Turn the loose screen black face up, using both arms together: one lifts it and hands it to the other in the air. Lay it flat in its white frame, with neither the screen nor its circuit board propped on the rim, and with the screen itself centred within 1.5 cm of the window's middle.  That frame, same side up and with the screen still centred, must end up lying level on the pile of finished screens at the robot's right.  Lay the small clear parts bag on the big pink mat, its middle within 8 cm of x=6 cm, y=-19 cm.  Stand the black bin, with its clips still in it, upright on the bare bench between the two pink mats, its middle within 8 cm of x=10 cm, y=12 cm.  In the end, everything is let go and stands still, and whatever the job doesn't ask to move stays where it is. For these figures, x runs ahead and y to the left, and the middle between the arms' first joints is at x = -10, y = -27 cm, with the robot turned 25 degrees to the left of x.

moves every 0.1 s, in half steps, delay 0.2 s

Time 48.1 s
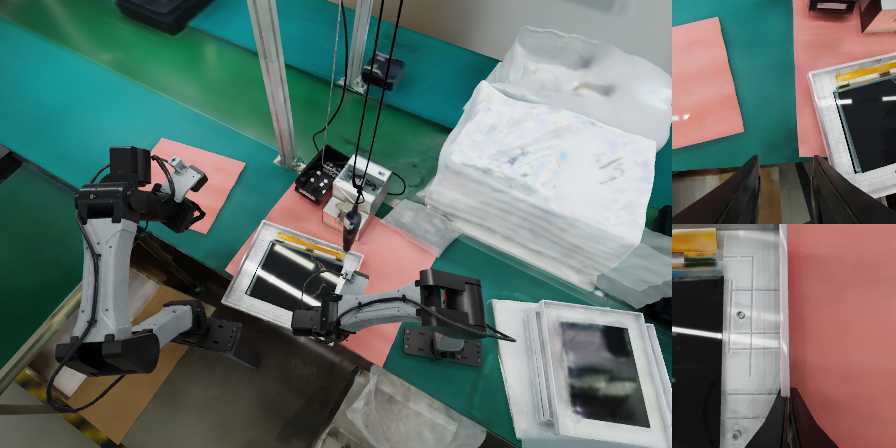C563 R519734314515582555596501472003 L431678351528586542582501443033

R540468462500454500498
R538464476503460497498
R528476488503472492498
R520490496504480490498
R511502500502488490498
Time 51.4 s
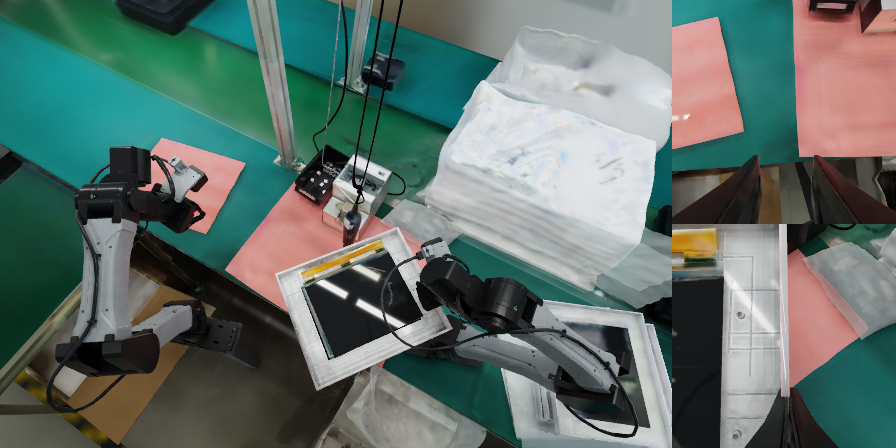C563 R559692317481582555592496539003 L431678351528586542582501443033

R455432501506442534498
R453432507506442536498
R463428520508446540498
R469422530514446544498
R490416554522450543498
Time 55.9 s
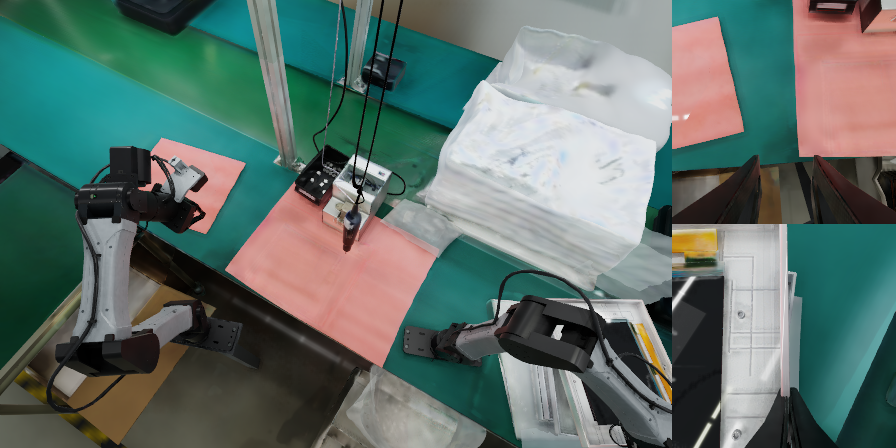C563 R668711234552585494500492400003 L431678351528586542582501443033

R516490534522490484498
R516488534520488485498
R517488530516490487498
R515488526512490488498
R513490521510492492498
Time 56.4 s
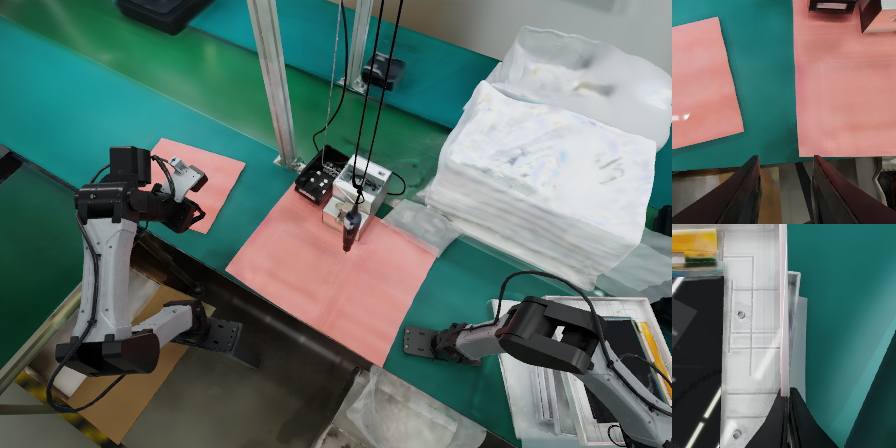C563 R669711236555584499501498400003 L431678351528586542582501443033

R509490516508494492498
R506494510505496496498
R505496507
R503498501
R500498500
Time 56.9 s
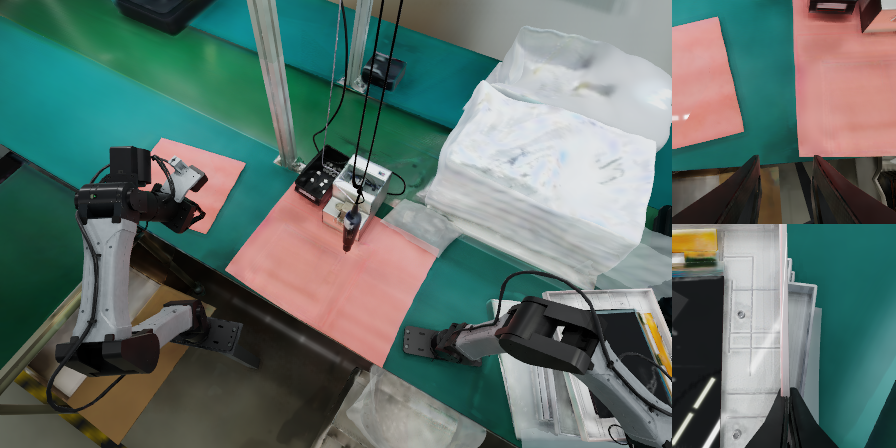C563 R670710238558582504504502400003 L431678351528586542582501443033

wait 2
R501502497
R500506496
R501518491496502500498
R501530487494502500498
R500544480492504501498
R499550477490506502498
R498548475488506503498
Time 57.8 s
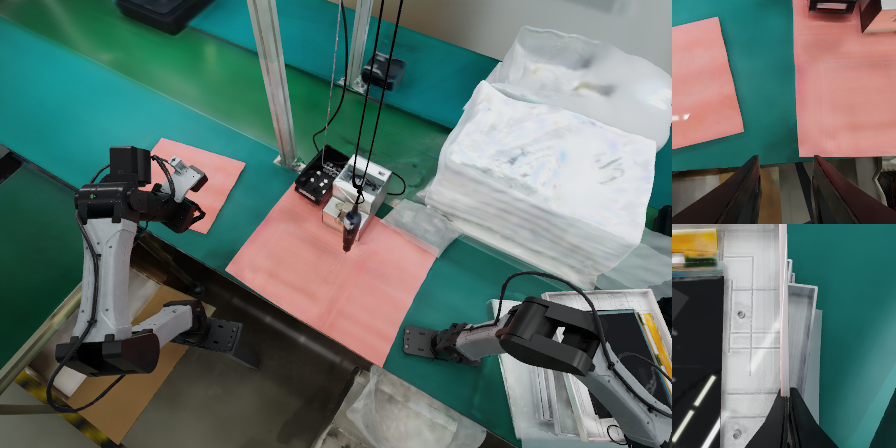C563 R670714238558581504504502400003 L431678351528586542582501443033

R498542475488506503498
R498532475488506503498 L512508512501502497500
R498528479490506502498 L523516525
R495522483491506504498 L546532554505504491500
R493518483493506503498 L566540581509502490500
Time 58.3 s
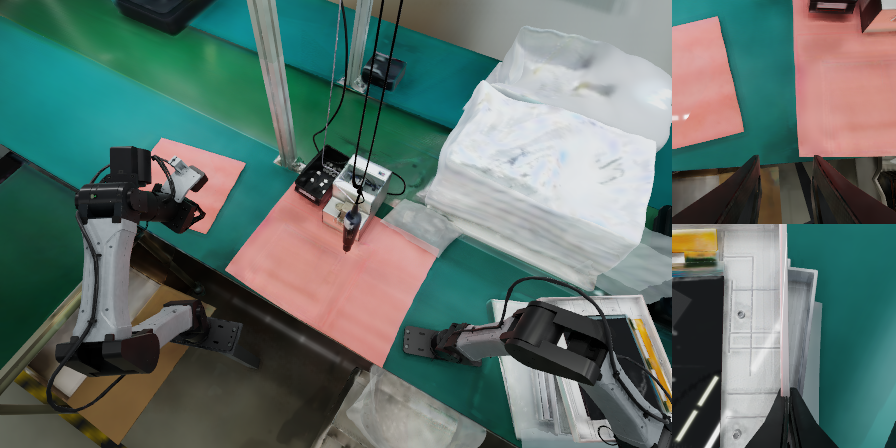C563 R671720237558581502503500400003 L431680351529586541582500443033

R492514486493504503498 L575546601514500488500
R492512486493504505498 L579542612520496485500
R490512487493504505514 L580538618524494486500
R490512487493504505506 L580534620526492485500
R491510489493504505520 L583532621528492484500
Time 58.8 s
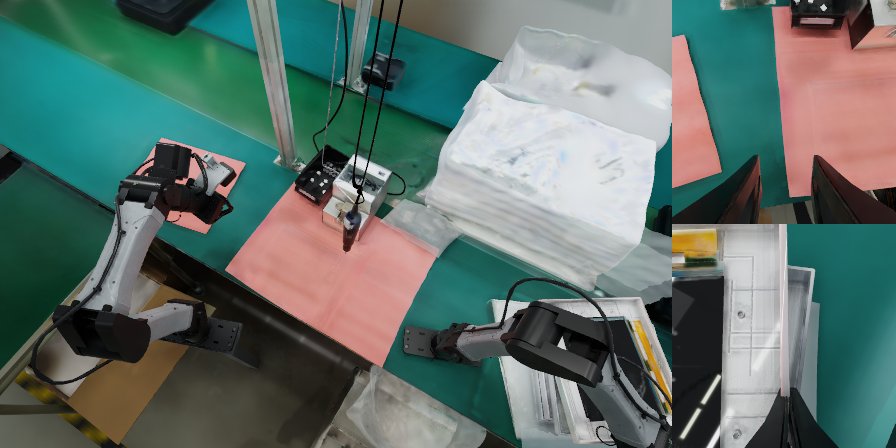C563 R671721236559581501502499400005 L446692364537584540578495438033

R489512489494502507514 L584532623528492484500
R482502492494502507511 L586532622530492483500
R477488492496502506500 L588530622532492482500
R471468499497502508500 L589530619531492481500
R466446508497500508500 L590528618533492480500
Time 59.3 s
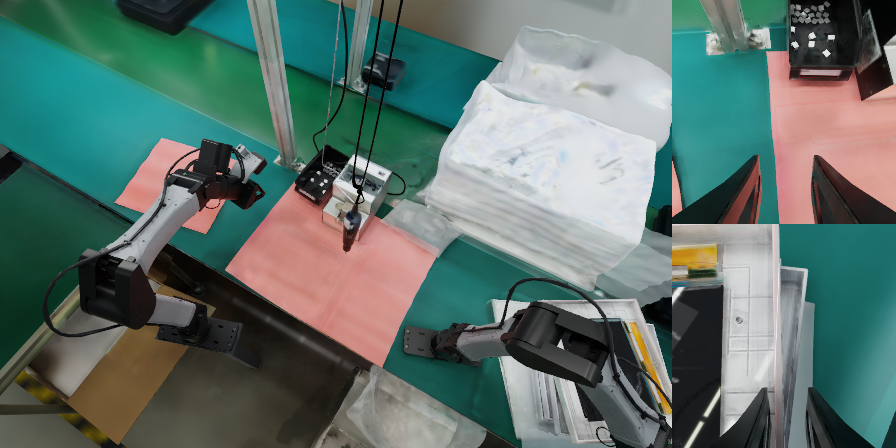C563 R671721235559581499500499400025 L462705383542578547578495438033

R477420533495498513500 L592526618533492480500
R488400555493496520500 L592524616535492479500
R497398581493496531500 L582512604533494480500
R498408609498498542500 L574494599535494479500
R487424614501502549500 L555466579532494482500
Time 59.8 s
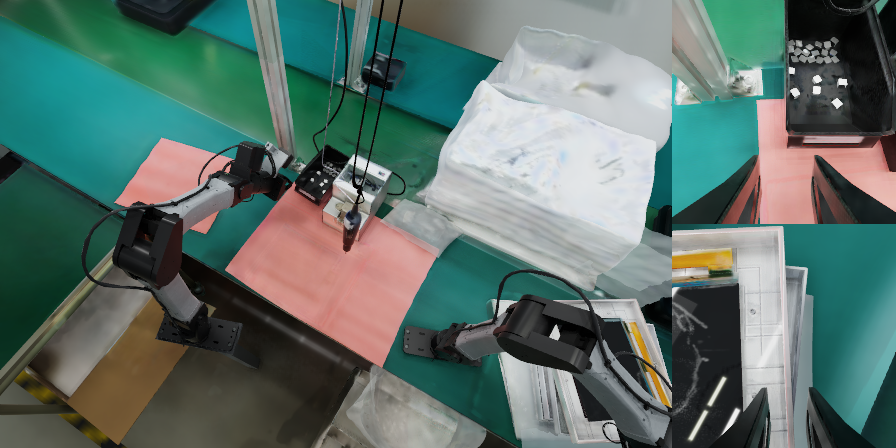C563 R670709240553585498501497400025 L477721400547570553579494439033

R476434608503506553500 L538454560529494486500
R466464575503508549500 L526452541521494489500
R460492549502510542500 L519460531517496493500
R456510525501508534500 L517468525513496495500
R465508510499506524500 L516472522511498495500
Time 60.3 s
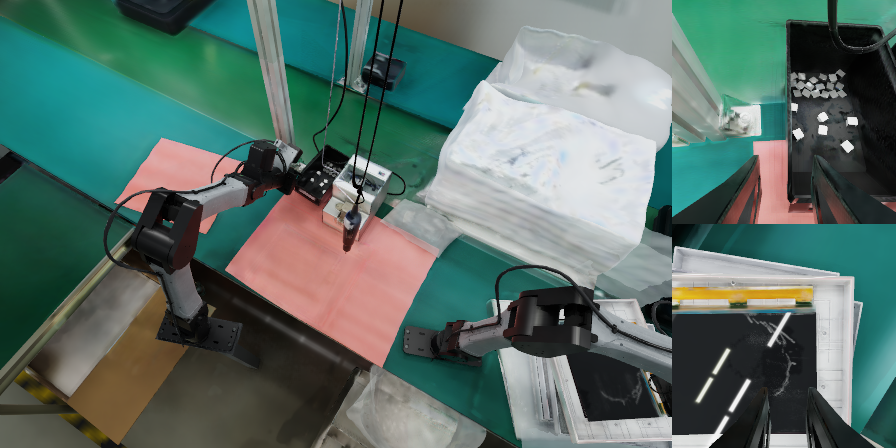C563 R673693260536593500505498400025 L482720407550562560580495440033

R479502502497504514500 L515474520511498495500
R488498503497500508500 L513478516509498496500
R493496503496500506500 L509488511506498498500
R495496504498498505500 L502498506
R497496503
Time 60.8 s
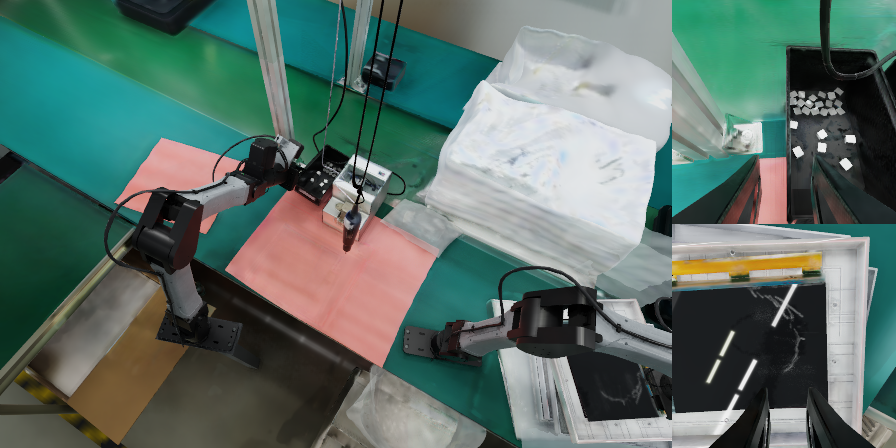C563 R669694260528596499501498400025 L484717410550558564580496440033

hold
hold
hold
hold
hold
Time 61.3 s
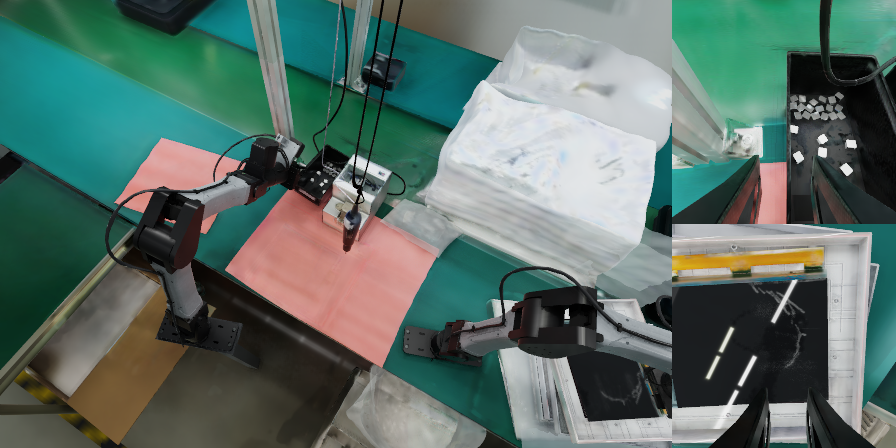C563 R669694261526597499502498400025 L484717410550558564580496440033

hold
L500508500
L501512502
L506530504
L509548507
L514556514
L520556516
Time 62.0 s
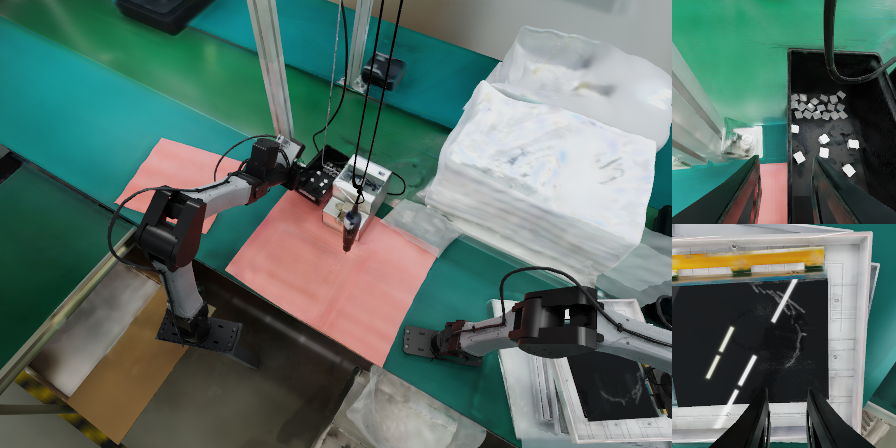C563 R669694261526597499502498400025 L485720411550558564580496441033

L523544519
L528526525
L524506527
L518504518
L509502507
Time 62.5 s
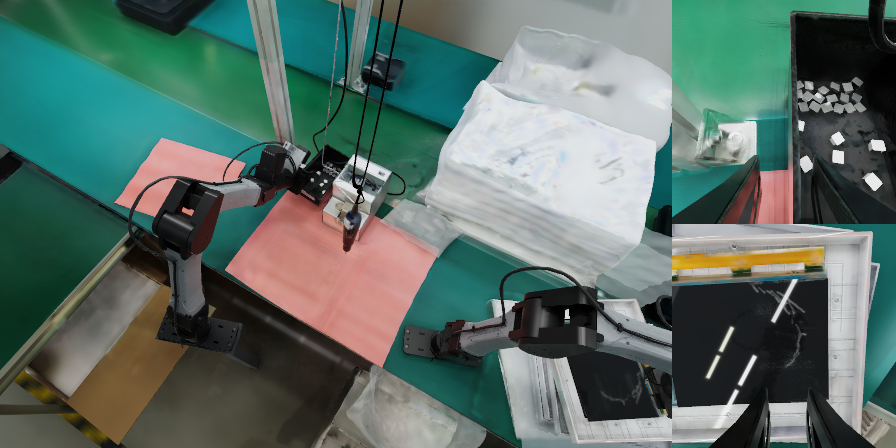C563 R669694261526597499502498400025 L488730415550559563580496441033

L508498503
L507498501
L507498501
L507498501500502500466
L505498502500502500466
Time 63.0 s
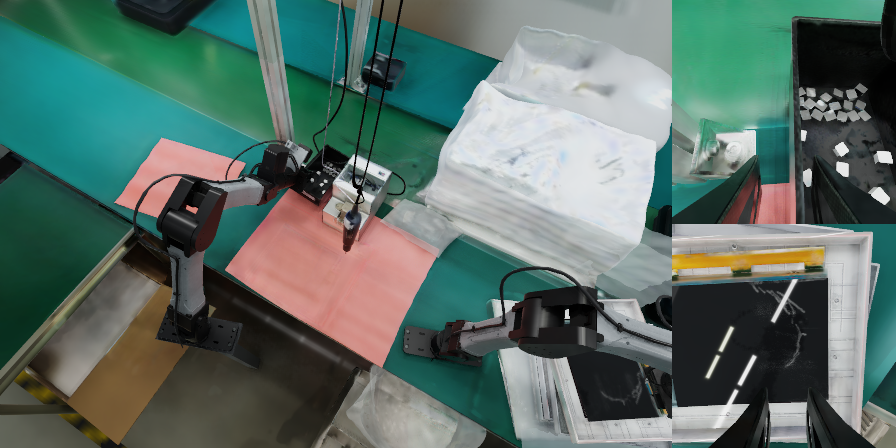C563 R669694261526597499502498400025 L489730416550559564580496441033

L503500501500500500487
hold
hold
hold
L497500497
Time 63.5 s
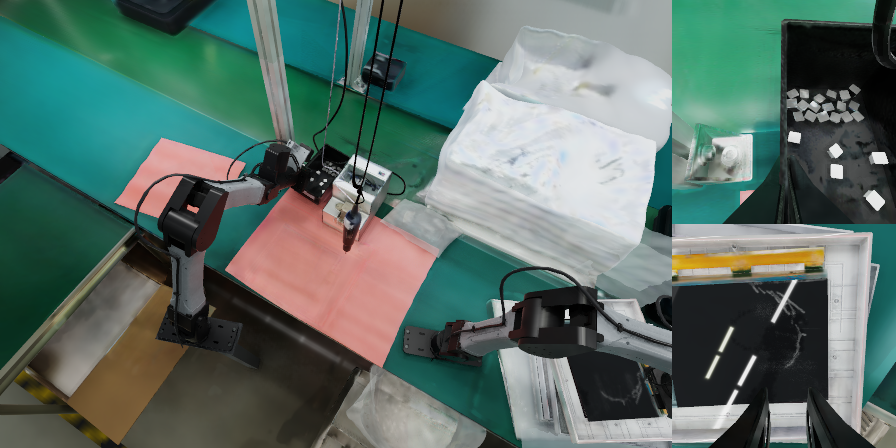C563 R669694261526597499502498400025 L489730416550558564580496440002

L496498495
L489496485
L481494475
L470494458
L456494442
L453494433
L453494433
L452486436
L448478437
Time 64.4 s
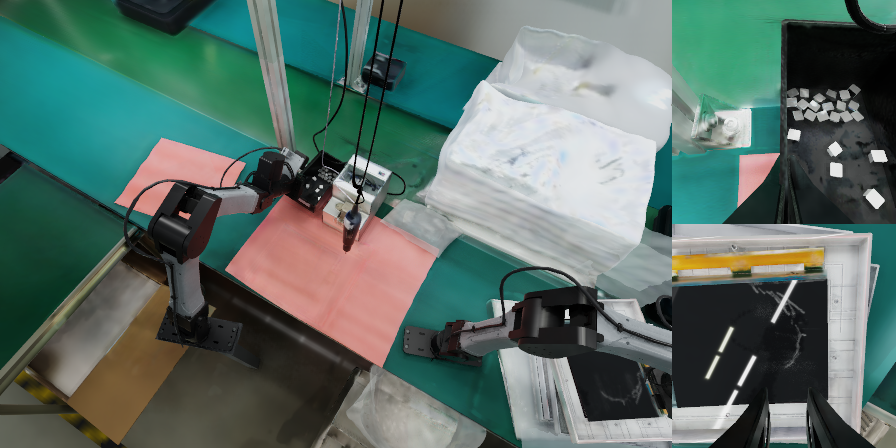C563 R669694261526597499502498400025 L485730407550559564580497440002

L448466437
L452456436502504499498
L465454452506504498498
L477456466508506494498
L488464481508506494498
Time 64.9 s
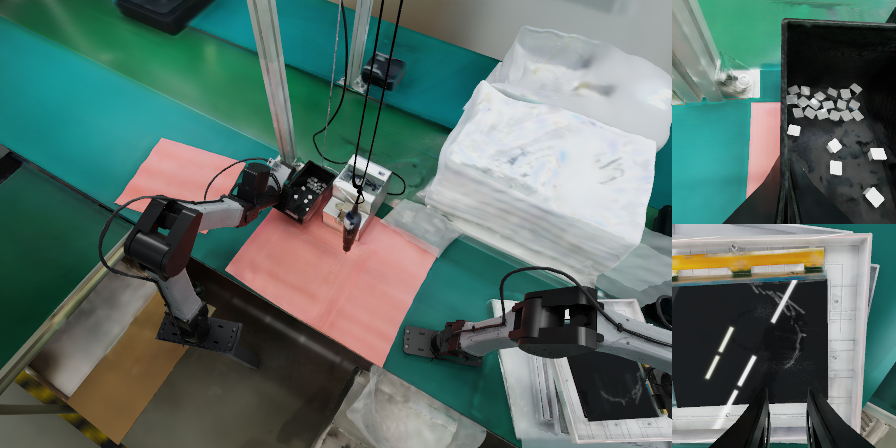C563 R669694261526597499502498400025 L476727396548560563581496442002

L493472488507504495498
L494474492507504495498
L495472493507504495498
L495472493507504495498
L495472493507504495498
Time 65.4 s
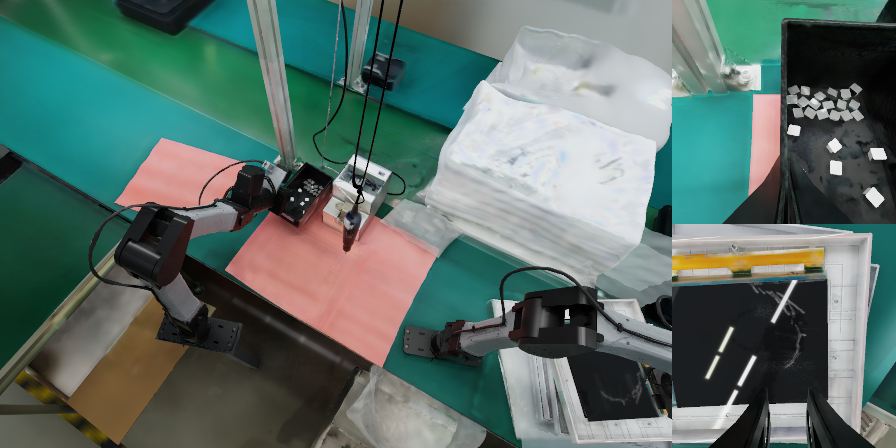C563 R669694261526597499502498400025 L475726395549560563581496441002

L497474497507504497498
L501482497506502498498
L502494499
hold
hold
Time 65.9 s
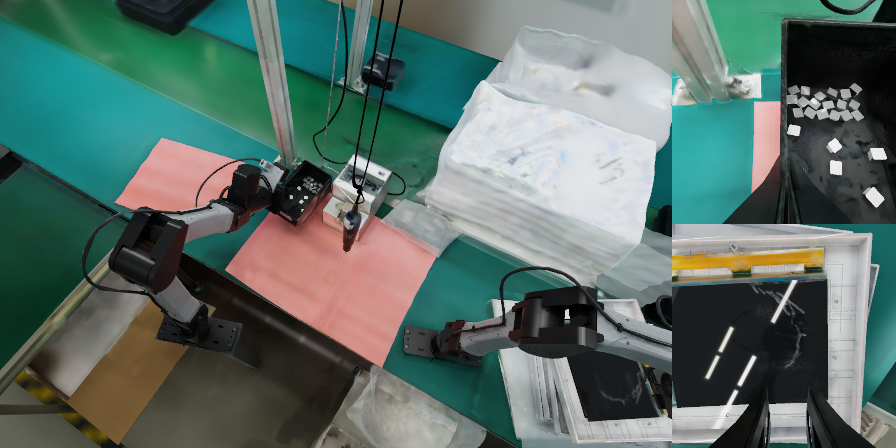C563 R669694261526597499502498400025 L474723394551558564580496440002

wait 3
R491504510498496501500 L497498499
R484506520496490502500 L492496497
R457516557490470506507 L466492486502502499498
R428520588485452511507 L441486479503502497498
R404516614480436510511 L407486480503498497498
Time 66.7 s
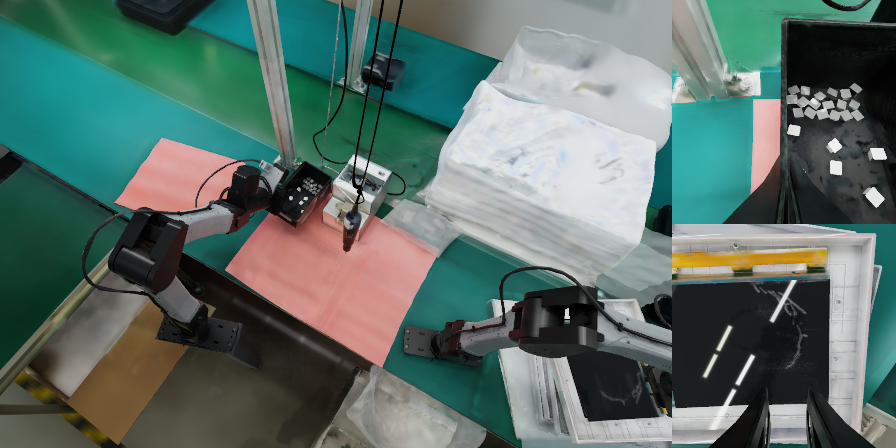C563 R668696263524597498507496400028 L473723393551558564580496440002

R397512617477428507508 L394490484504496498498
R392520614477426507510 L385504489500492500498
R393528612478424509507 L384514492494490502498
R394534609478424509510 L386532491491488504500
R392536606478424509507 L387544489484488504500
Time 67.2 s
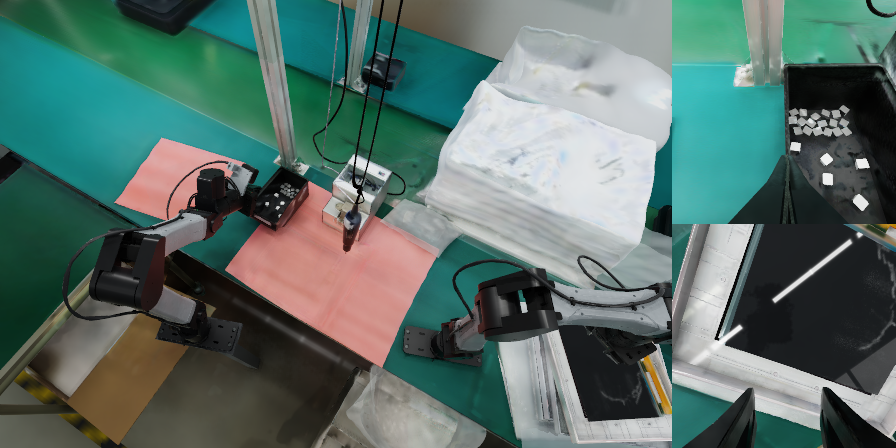C563 R648701289519598498554487416045 L450718393547552572585497447000

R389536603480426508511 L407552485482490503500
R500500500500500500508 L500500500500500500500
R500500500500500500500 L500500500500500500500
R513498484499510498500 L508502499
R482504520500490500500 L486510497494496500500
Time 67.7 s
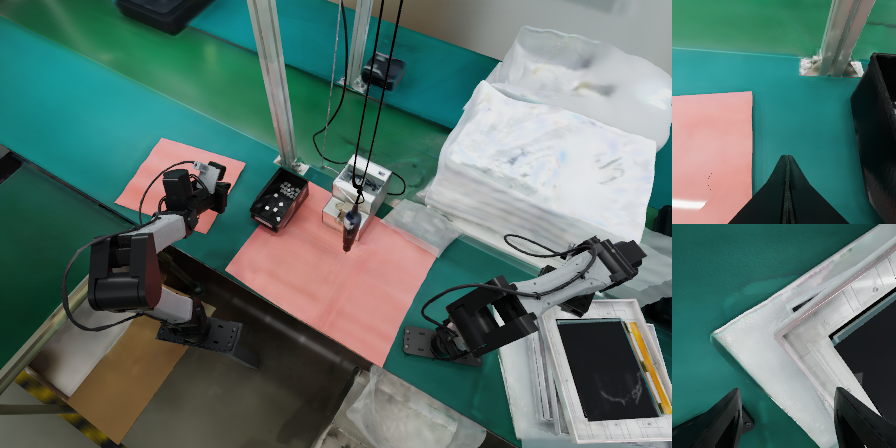C563 R638704302519598495576483437058 L437718395542550576588500452000

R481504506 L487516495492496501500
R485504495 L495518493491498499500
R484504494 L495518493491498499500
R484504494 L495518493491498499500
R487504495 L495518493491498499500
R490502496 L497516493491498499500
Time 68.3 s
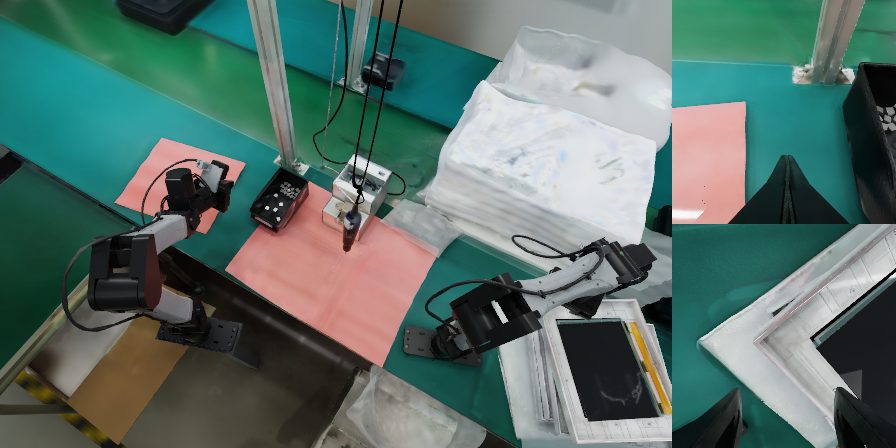C563 R637704305520598496580482442058 L435717395541549577588500453000

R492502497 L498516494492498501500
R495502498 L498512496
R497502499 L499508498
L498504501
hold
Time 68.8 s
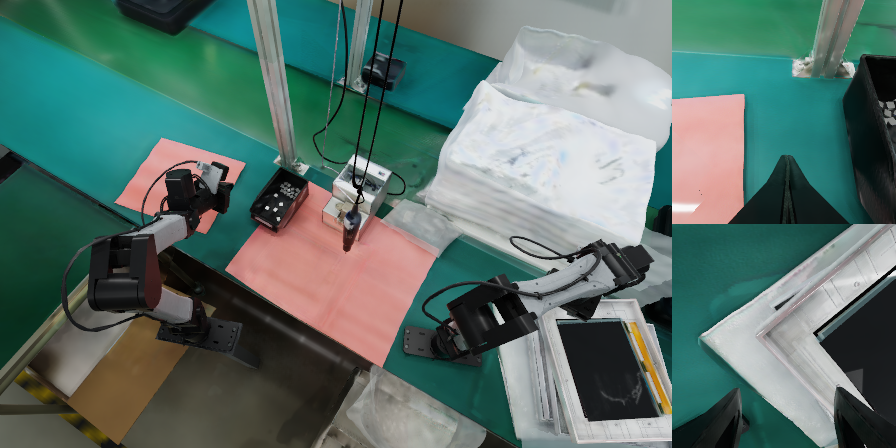C563 R636704305519598496579482442058 L435719394540552575589498454000

hold
hold
hold
hold
hold
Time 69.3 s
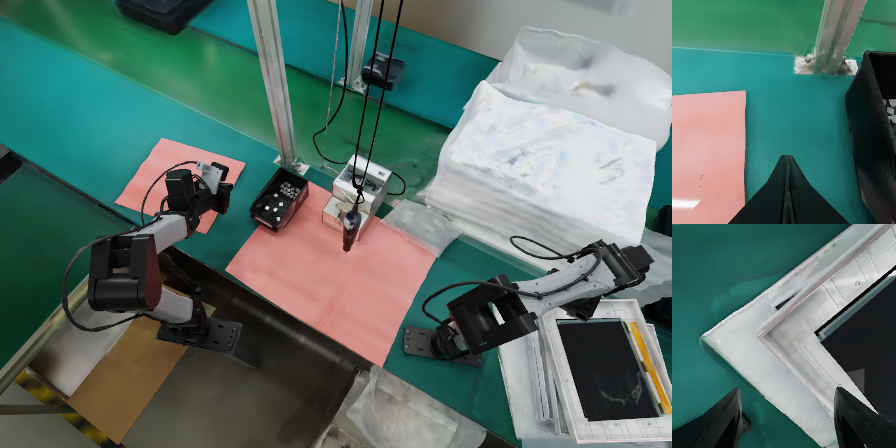C563 R636704305519598496579483441058 L435719394539552576589499455000

L509498501500502500514
L515496500496502502506
L536492498489506505510
L559486495482508508506
L575486493473510509519
L578494485468508511513
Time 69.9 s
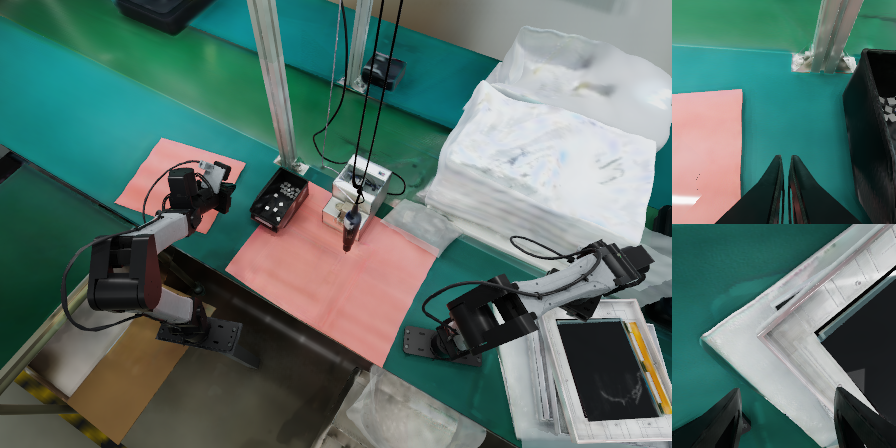C563 R636704305519598496579483441058 L441717395541557572587499451015

L571508479464506513519
L567524474460504514513
L544532475464502513508
L526528478472500510500
L506520482481496506500
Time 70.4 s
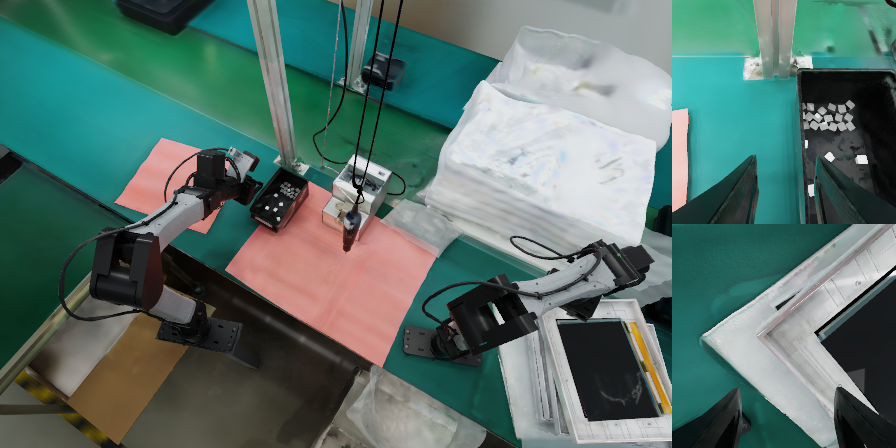C563 R636704305519598497579483441058 L456715394542569559583497444038

L500514489488496503500
L500508494492498501500
L503504497
hold
hold
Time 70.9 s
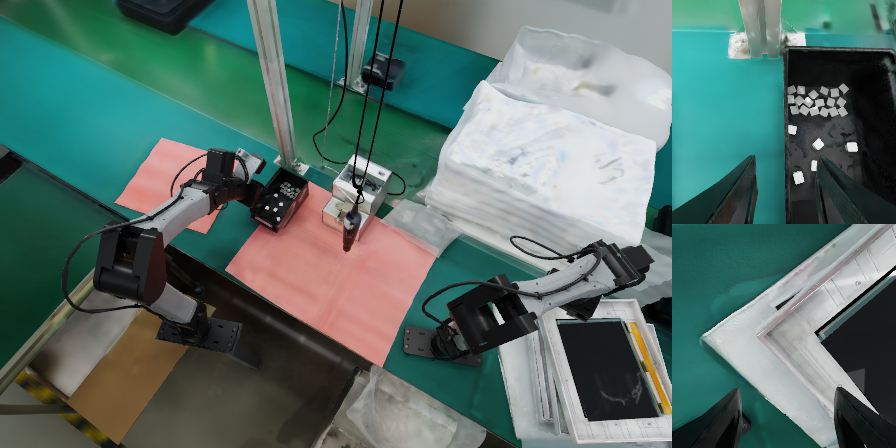C563 R636704305519598497579483441058 L456718392539575554584495446038

hold
hold
hold
hold
hold
